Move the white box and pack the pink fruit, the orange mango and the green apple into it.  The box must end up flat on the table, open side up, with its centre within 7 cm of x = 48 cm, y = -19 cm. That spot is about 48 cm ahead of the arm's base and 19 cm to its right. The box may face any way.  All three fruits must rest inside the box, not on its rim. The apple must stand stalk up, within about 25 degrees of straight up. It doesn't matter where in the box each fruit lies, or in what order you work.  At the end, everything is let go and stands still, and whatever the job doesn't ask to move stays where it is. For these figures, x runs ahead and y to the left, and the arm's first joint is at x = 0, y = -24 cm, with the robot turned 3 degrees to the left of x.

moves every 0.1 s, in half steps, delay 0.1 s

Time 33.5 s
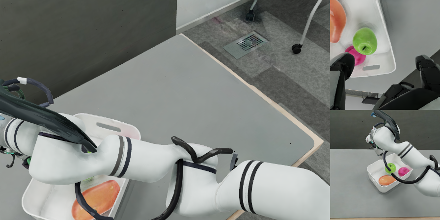C553 R430652337521592534414501551094e513618305

R500500500500500500507
R502500501500500500505
hold
hold
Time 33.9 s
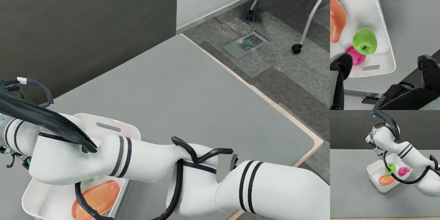C553 R430652337521592534414501550097e513618305

hold
hold
hold
hold
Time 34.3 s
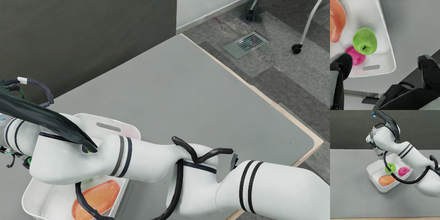C553 R430652337521592534414501551097e513618305

hold
hold
hold
hold
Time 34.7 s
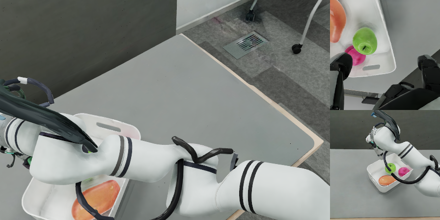C553 R430652337521592534414501551097e513618306

hold
hold
